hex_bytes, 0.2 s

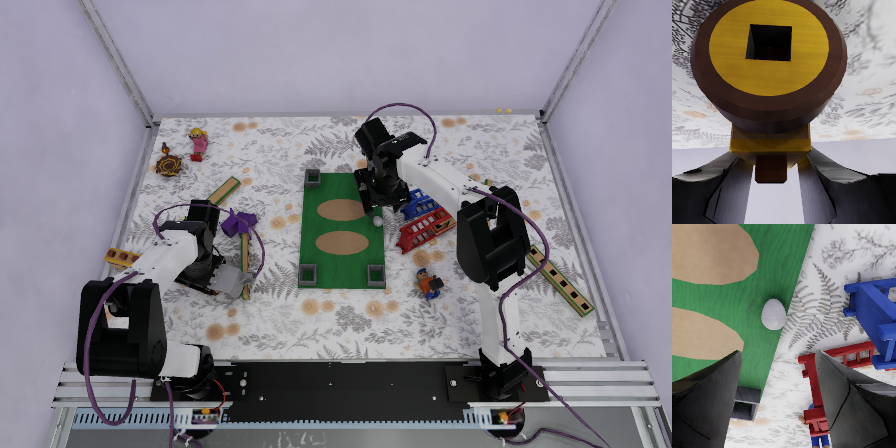R 98 867 551, -7 96 27, 97 0 25, 58. L -363 903 404, -29 95 8, -26 0 -97, 31. Camera 944, -1 86 51, 100 1 0

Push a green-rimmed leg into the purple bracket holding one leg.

7F880380680080080059E800800800800800800FFF
